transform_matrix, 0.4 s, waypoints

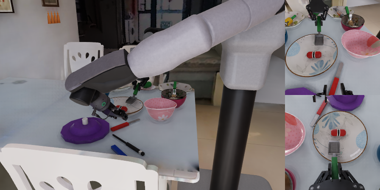R 439 -51 83, 15 55 -82, 97 -26 0, 16. L 452 204 50, -18 -70 -69, -97 26 0, 36. Camera 218 936 431, 18 -92 -36, -98 -19 0
right matrix: 0.214 0.965 0.150 0.439 0.796 -0.261 0.547 -0.051 0.567 0.002 -0.824 0.083; gripper: 0.016
left matrix: -0.183 -0.966 -0.185 0.452 -0.667 0.260 -0.698 0.204 0.722 -0.005 -0.692 0.050; gripper: 0.036

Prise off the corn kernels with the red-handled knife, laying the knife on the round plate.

right matrix: 0.215 0.965 0.152 0.440 0.795 -0.263 0.547 -0.051 0.567 0.003 -0.824 0.083; gripper: 0.000
left matrix: -0.180 -0.965 -0.190 0.448 -0.668 0.262 -0.697 0.193 0.722 0.002 -0.692 0.023
